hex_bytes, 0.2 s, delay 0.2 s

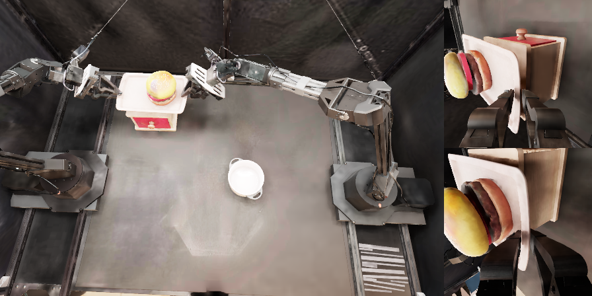R -107 726 473, -77 64 -1, 64 77 -3, 7. L -326 724 472, 77 63 11, -63 77 3, 10. Camera 871, 2 93 37, 100 -2 0

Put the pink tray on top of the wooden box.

80C7F084080E8037FDFFF7EE83A7E3800800800FFF
